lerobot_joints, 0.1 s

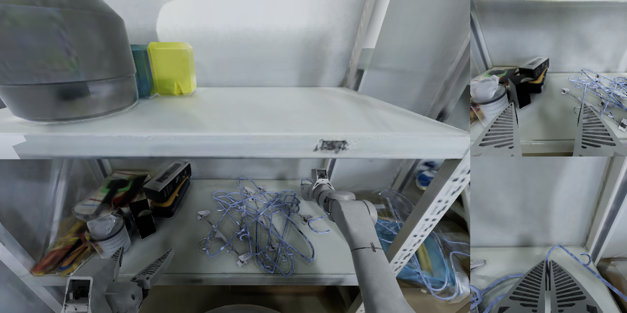R joints -40 -4 5 -101 1 -50 2, 725 -298 61, 87 -5 -49, -5 -100 2, 5. L joints 128 -3 -7 -163 -4 17 -6, 334 251 161, 93 -2 -37, -2 -100 0, 119. Base. Camera 34 23 617, 87 0 -50, 0 -100 0
{"right_j1.pos": -40.5, "right_j2.pos": -4.1, "right_j3.pos": 4.6, "right_j4.pos": -101.3, "right_j5.pos": 1.3, "right_j6.pos": -50.1, "right_j7.pos": 2.3, "right_grip.pos": 4, "left_j1.pos": 127.9, "left_j2.pos": -3.0, "left_j3.pos": -7.4, "left_j4.pos": -163.2, "left_j5.pos": -4.2, "left_j6.pos": 17.0, "left_j7.pos": -6.3, "left_grip.pos": 99, "forward.pos": 0.0, "left.pos": 0.0, "turn_left.pos": 0.0}

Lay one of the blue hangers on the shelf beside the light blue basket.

{"right_j1.pos": -41.1, "right_j2.pos": -4.2, "right_j3.pos": 4.8, "right_j4.pos": -97.5, "right_j5.pos": 1.3, "right_j6.pos": -45.7, "right_j7.pos": 2.3, "right_grip.pos": 0, "left_j1.pos": 127.9, "left_j2.pos": -3.0, "left_j3.pos": -7.4, "left_j4.pos": -163.2, "left_j5.pos": -4.2, "left_j6.pos": 17.0, "left_j7.pos": -6.3, "left_grip.pos": 99, "forward.pos": -0.2, "left.pos": -0.1, "turn_left.pos": 0.0}
